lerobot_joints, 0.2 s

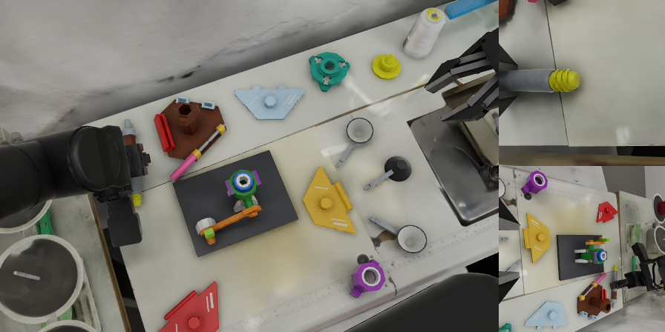R joints -40 -104 58 -117 -50 -3 59, 318 -322 246, 6 70 -71, 100 -9 0, 43. L joints 78 159 35 -88 -36 -8 -27, 506 133 19, 37 -8 -92, 21 98 0, 20. Camera 148 47 799, 32 -14 -94, -39 -92 0
{"right_j1.pos": -40.4, "right_j2.pos": -104.1, "right_j3.pos": 57.9, "right_j4.pos": -116.8, "right_j5.pos": -50.4, "right_j6.pos": -2.9, "right_j7.pos": 58.8, "right_grip.pos": 40, "left_j1.pos": 78.2, "left_j2.pos": 158.8, "left_j3.pos": 34.8, "left_j4.pos": -87.5, "left_j5.pos": -36.0, "left_j6.pos": -7.7, "left_j7.pos": -26.6, "left_grip.pos": 19}

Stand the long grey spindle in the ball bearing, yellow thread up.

{"right_j1.pos": -40.4, "right_j2.pos": -104.1, "right_j3.pos": 57.9, "right_j4.pos": -116.8, "right_j5.pos": -50.4, "right_j6.pos": -2.9, "right_j7.pos": 58.8, "right_grip.pos": 41, "left_j1.pos": 77.1, "left_j2.pos": 158.1, "left_j3.pos": 35.2, "left_j4.pos": -88.7, "left_j5.pos": -35.9, "left_j6.pos": -8.2, "left_j7.pos": -27.2, "left_grip.pos": 0}
